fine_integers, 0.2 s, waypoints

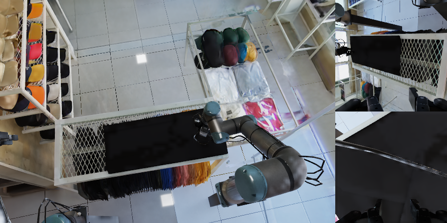R 364 -323 654, 0 0 -100, 55 84 0, 50. L 360 550 1045, 13 -64 -76, 1 76 -64, 49. Camera -63 -19 2039, 39 -8 -92, -20 -98 0
36426,-32331,65404,9002,30081,11,4989,36005,55045,104528,-618,28299,-10335,4926

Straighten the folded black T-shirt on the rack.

36250,-37922,64424,5942,30833,13,4958,36014,55051,104532,-619,28300,-10335,4965
